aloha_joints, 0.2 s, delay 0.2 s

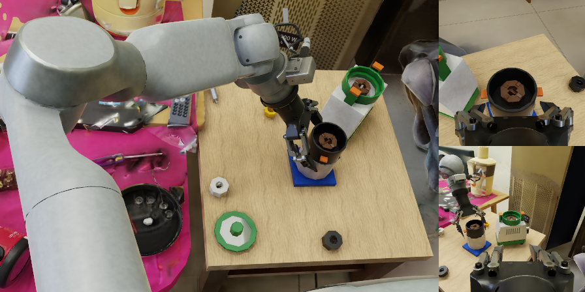R joints -102 52 101 116 30 -33 -76, 325 -426 275, 74 49 -45, 58 -81 5, 44. L joints 154 73 -99 -70 -53 9 51, 463 -146 73, -21 -61 -77, -94 34 -1, 93. Camera 3 205 869, 50 -16 -85, -9 -99 14
[2.681, 1.281, -1.724, -1.227, -0.931, 0.165, 0.883, 0.96, -1.779, 0.905, 1.761, 2.030, 0.526, -0.575, -1.325, 0.46]

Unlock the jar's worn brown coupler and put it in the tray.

[2.571, 1.193, -1.716, -1.289, -0.971, 0.169, 0.954, 0.97, -1.903, 0.557, 1.714, 2.004, 0.616, -0.653, -1.294, 0.45]
